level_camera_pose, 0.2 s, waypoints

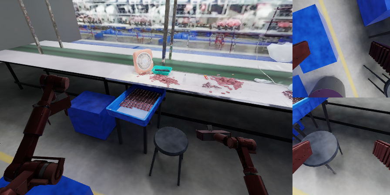R 389 707 642, -1 62 79, 100 0 1, 92. L -525 565 620, -24 95 20, 63 -1 78, 92. Base. Camera 680, 0 56 83, 100 0 0
R597677411499562579600500501092 L369641405476595520563499578092 B500500500

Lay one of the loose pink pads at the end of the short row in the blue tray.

B510500489
